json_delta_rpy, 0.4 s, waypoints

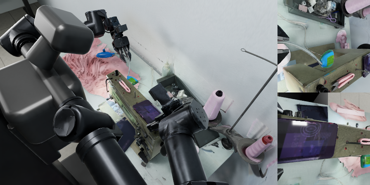R 278 -223 279, 0 49 -87, 100 0 0, 92. L 413 177 250, -13 -73 -67, -98 17 0, 16. Camera -43 -500 1012, 38 48 -79, 78 -62 0

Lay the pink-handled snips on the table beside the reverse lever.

{"right": {"position": {"x": 0.2, "y": 0.6, "z": 10.5}, "rotation": {"roll": -0.1, "pitch": 0.1, "yaw": 0.0}, "grip": 0.87}, "left": {"position": {"x": -1.5, "y": 1.0, "z": -1.8}, "rotation": {"roll": 0.2, "pitch": 0.4, "yaw": 0.1}, "grip": 0.36}}
